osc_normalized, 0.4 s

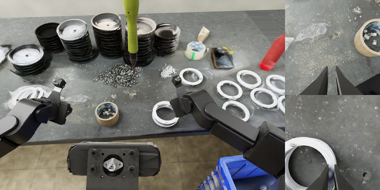R 466 -153 46, 46 22 -86, 43 -90 0, 8. L 409 247 94, 58 -20 -79, -33 -94 0, 12. Camera 22 -28 665, 63 1 -78, 3 -100 0

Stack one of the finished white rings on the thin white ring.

[-0.010, 0.008, -0.032, -0.001, -0.003, 0.001, 0.88, 0.000, 0.000, 0.000, 0.000, 0.000, 0.000, 0.75]
